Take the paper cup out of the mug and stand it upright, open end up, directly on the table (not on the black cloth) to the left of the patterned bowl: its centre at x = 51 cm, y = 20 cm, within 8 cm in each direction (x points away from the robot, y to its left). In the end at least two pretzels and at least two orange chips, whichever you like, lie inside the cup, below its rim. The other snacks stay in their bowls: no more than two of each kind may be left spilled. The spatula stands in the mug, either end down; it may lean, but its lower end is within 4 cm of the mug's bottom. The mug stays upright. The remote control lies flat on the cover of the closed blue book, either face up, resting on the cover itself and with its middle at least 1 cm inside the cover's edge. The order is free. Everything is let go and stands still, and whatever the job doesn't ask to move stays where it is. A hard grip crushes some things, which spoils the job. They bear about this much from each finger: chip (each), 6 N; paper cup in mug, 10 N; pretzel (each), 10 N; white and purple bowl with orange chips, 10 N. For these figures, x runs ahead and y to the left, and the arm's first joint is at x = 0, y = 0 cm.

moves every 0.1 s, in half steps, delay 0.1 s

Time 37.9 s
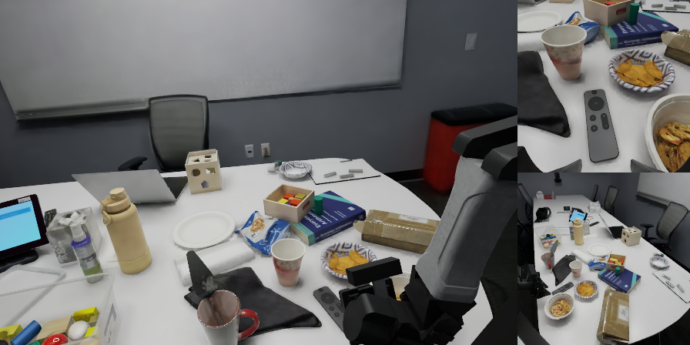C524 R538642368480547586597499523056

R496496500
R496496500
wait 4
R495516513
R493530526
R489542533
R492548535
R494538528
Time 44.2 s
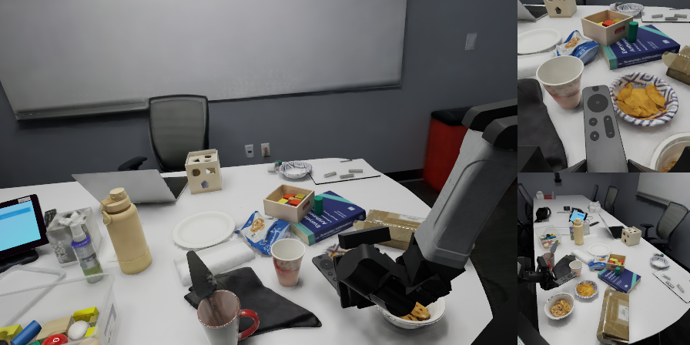C524 R539633384480546587598501522044

R511460572501490498490
R493446579503488506490
R477444558505488512490
R476446560507488513490
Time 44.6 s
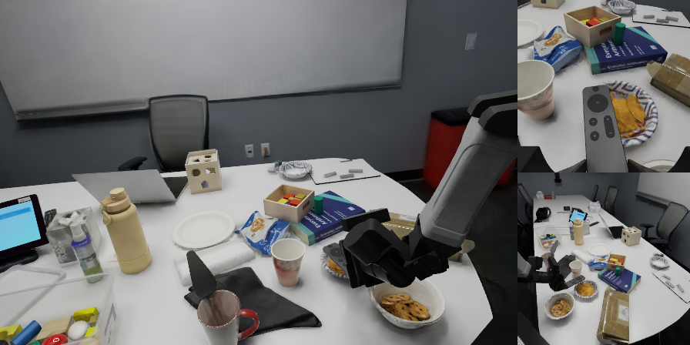C524 R545632394483549586597495522044

R481452567505488512490
R488454580505488512490
R486454567505490512490
R479452571507490513490
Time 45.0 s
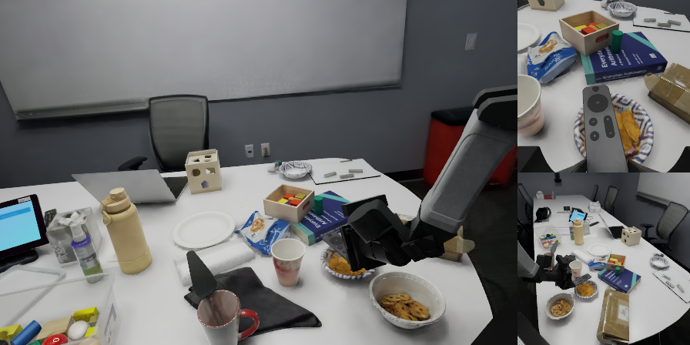C524 R548630404482550585597495524044

R472450576508486514490
R468448592510486515490
R467448580512490516490
R471456582510490515490
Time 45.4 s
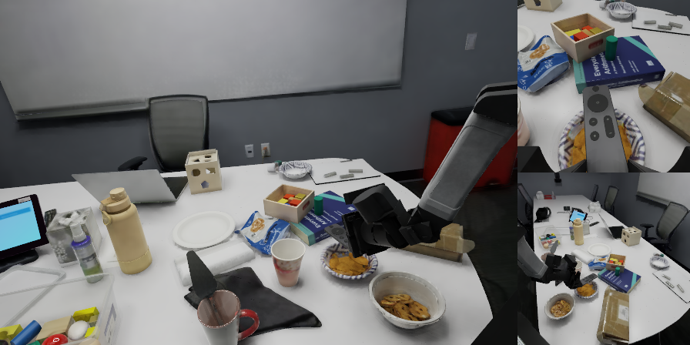C524 R551629413480551584596496526044

R476470581508486511490
R479478591507486508490
R481480576508488507490
R484478578508490507490
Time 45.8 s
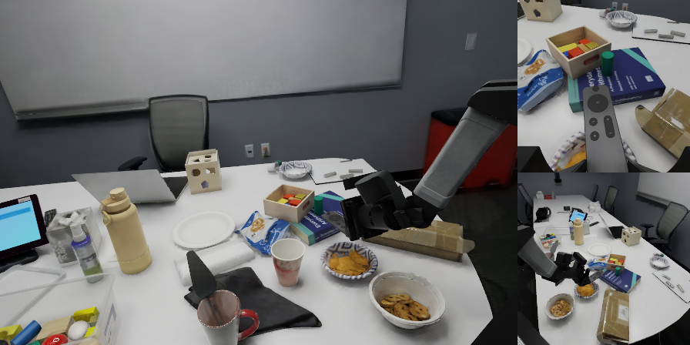C524 R552627425477549584596498528044

R483478582508488507490
R482478595508486507490
R484478575508488507490
R493482576506490506490
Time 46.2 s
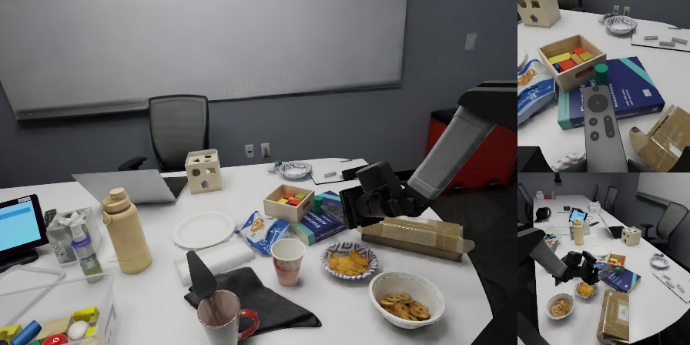C524 R553626436475548584595499530044

R492488578505488503490
R490492593504488502490
R490492568504488502490
R499502568502490501490
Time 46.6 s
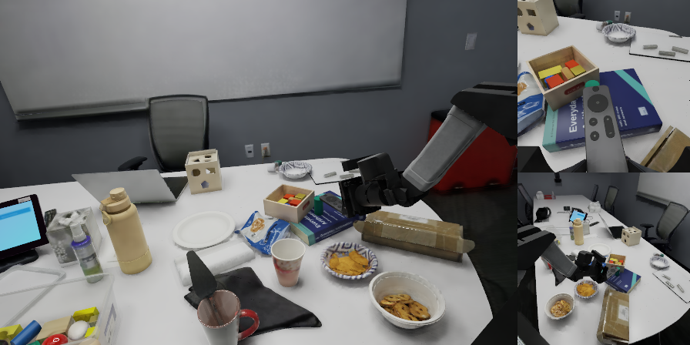C524 R555625448472546584595499532044

R499512568500490500490
R498520583500490500490
R505526587500490500490
R509530587500492500490
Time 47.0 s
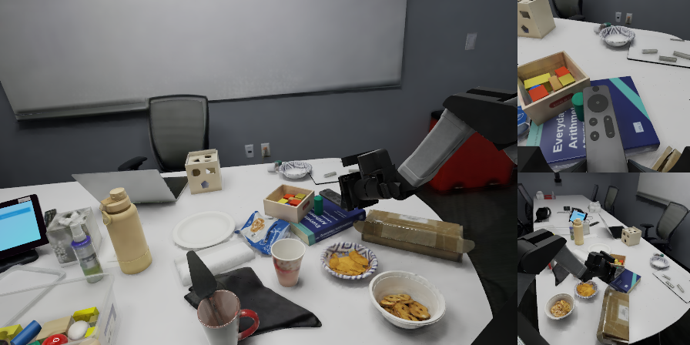C524 R557627459470546584594500533044

R506534581501492498490
R497526555500492500490
R492526544500492500490
R490524538502492501490
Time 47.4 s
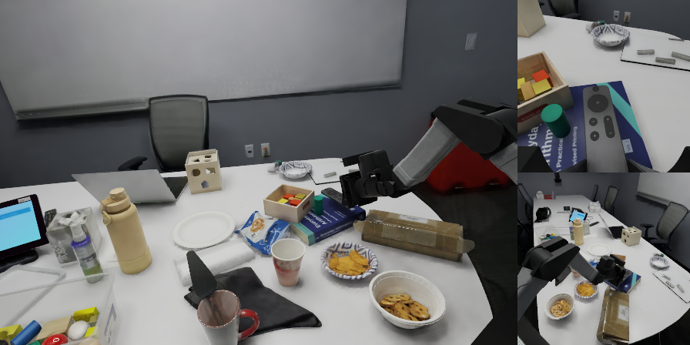C524 R561633470470547583594499534044

R489524544504492502490
R496522541502494501490
R498514533
R494510527
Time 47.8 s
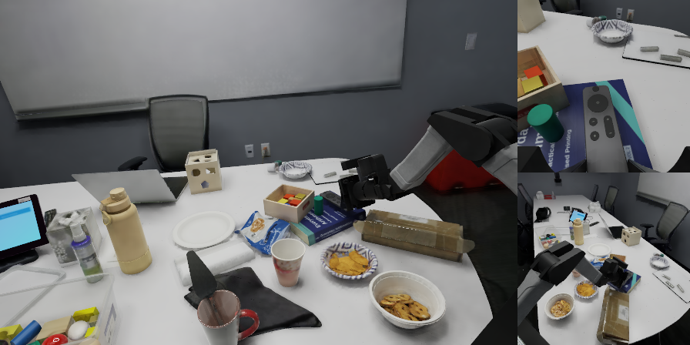C524 R561638474469547583593500535044

R488508521
R486512517
R489516517
R489516517
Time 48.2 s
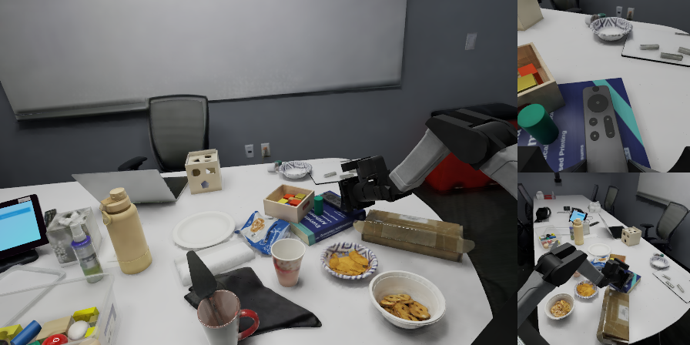C524 R561640475469548582593500536044

R488512518505498503490
R487502520507498504490
R488494521507498504490
R488494518507498504490
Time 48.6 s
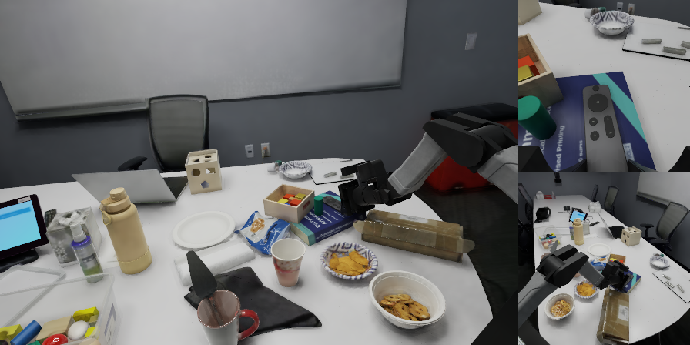C524 R561643475469549582593500536044

R488492518507498504490
R488492518507498504514
R488492518507498504513
R490492515505498503512
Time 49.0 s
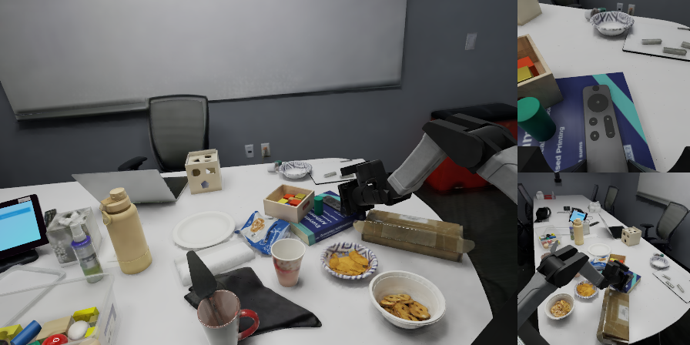C524 R560643476469548582593500536050

R492492510
R495496504
hold
R501506498
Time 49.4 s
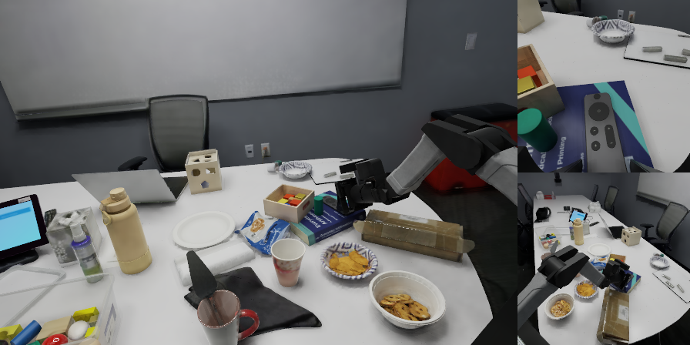C524 R559641478467545583593500536054

R502508496
R502506496
hold
hold
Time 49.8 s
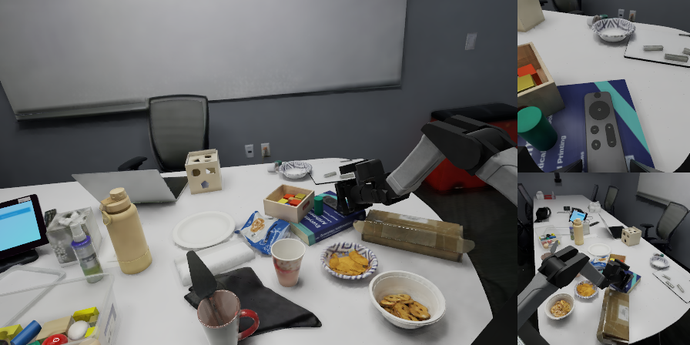C524 R559642478467545583593500537054

hold
R511470476
R521438454
R529416427496502498500
R525384420497504501500
R513386423497506501512
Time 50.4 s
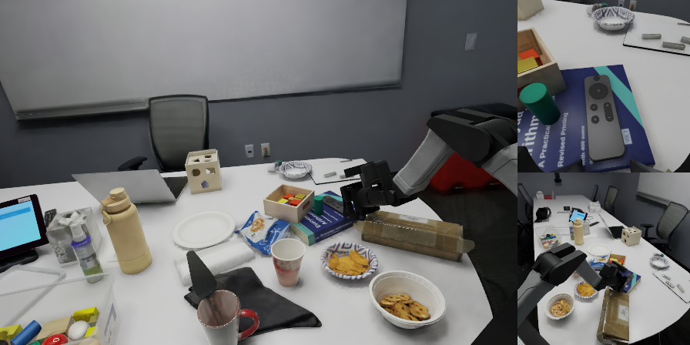C524 R563641469468551580593500537054

R509410421491512500512
R503446408482514499506
R507476392474516497500
R515488385469520494500
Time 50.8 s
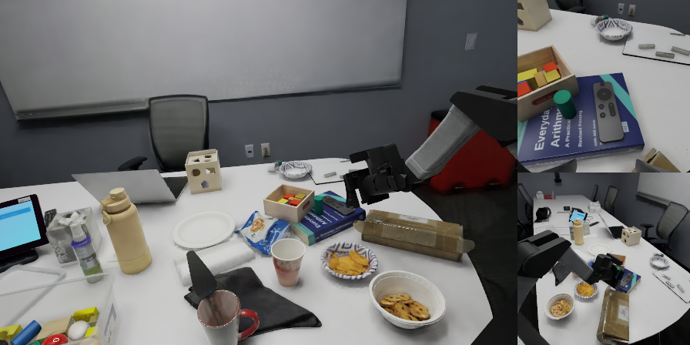C524 R563628459469552580593501536067

R523486387470522493500
R523476392472524494500
R523472392475524495500
R523474392475524495500
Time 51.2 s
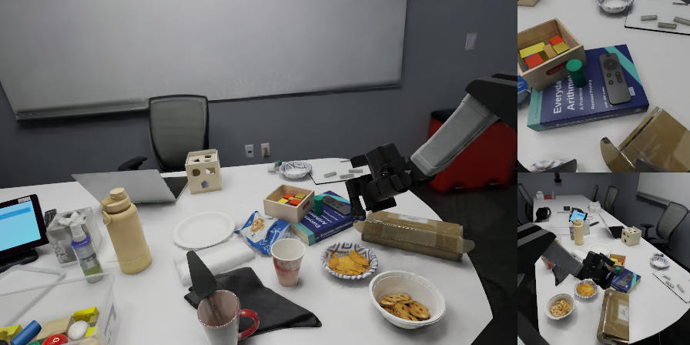C524 R563627442475564572595503531067

R525486388476524494500
R526494386476524494500
R529500386477522492500
R530502387477522492500
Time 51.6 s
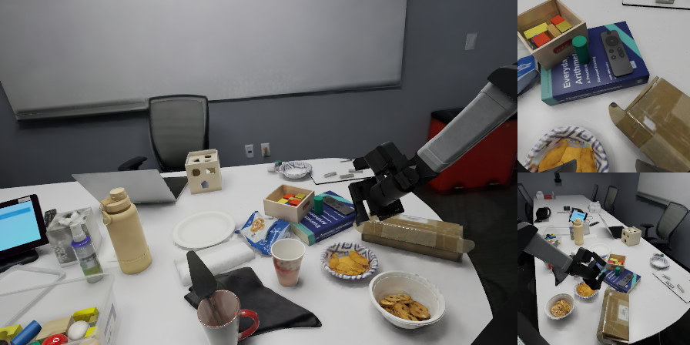C524 R563626429479571567596504526067

R531502389481522494500
R527502392483522493500
R528504390483520493500
R527504394485520494500
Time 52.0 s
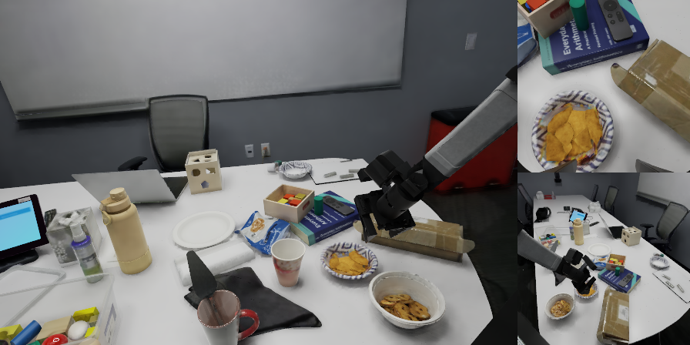C524 R564628414484579559598503521067

R528504395485520494500
R529498427491518495500
R527498426491520495500
R527498421491520495500
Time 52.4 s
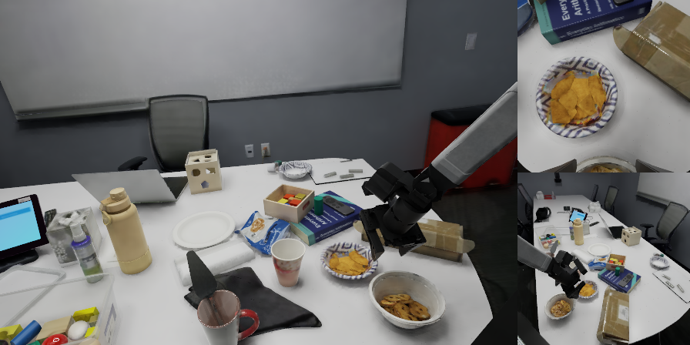C524 R565630400488584553598503518067

R528500404489518496500
R527498426493516496500
R528510436493518496500
R526518448494518494500
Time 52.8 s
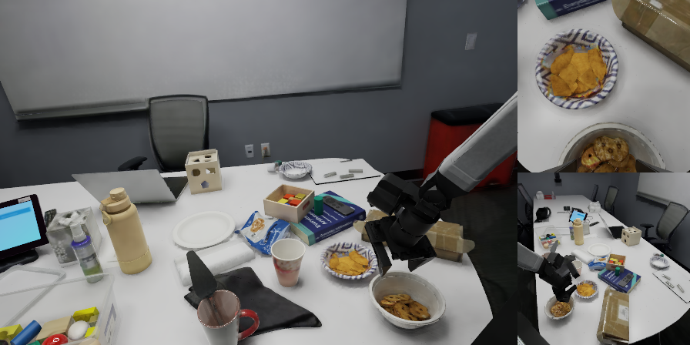C524 R565632389491587548599502514067

R525520450494516494500
R525526468497514494500
R527532485498512495500
R527536497499510493500
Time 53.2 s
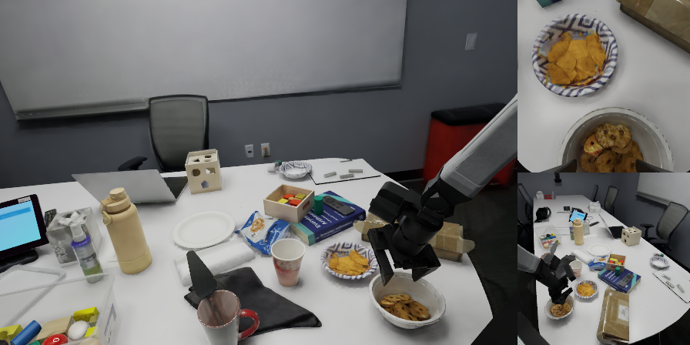C524 R565634384492589546599503511067

R524534502502510496500
R515524506504508497500
R513520509504508500500
R513518509504508500500
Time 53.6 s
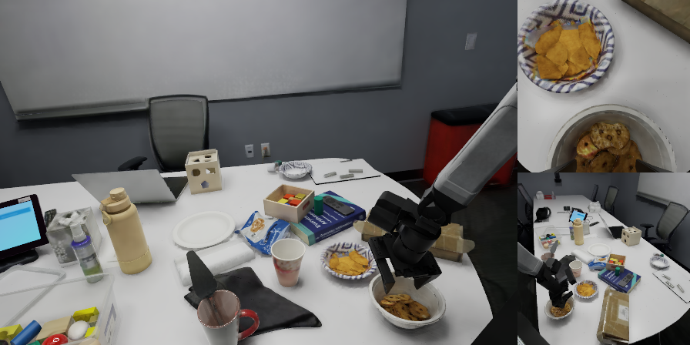C524 R566639383495590544599501510067

R513516509504506500500
R513516509504506500500
R513510505504506500500
R514506503504504497500
